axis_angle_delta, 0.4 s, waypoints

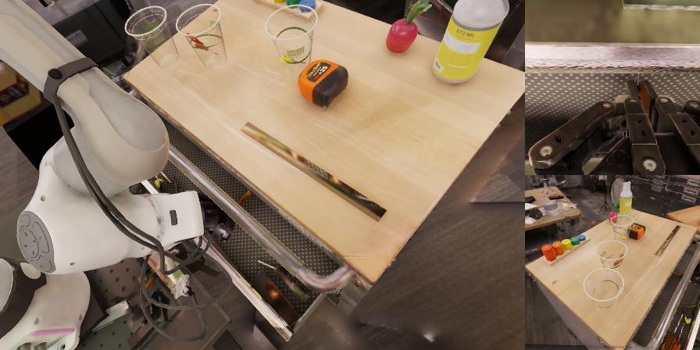R 348 -87 -96, 54 3 -84, -5 100 0, 9. Camera 320 -372 451, 20 46 -86, 71 -68 -20

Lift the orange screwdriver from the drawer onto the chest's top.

position: -0.3 0.8 -0.1; rotation: -0.48 -0.01 0.88 1.3; gripper: 0.0
